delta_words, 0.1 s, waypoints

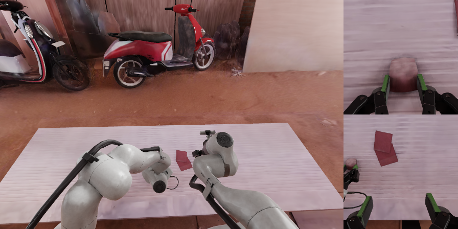R 209 841 493, -5 94 34, 100 2 8, 91. L -54 1143 536, -3 78 62, 100 1 4, 50. Camera 1159, 2 71 70, 100 -2 0

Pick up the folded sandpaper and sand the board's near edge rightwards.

R tipaway 1 L down 2 away 1 tipaway 0 close 40
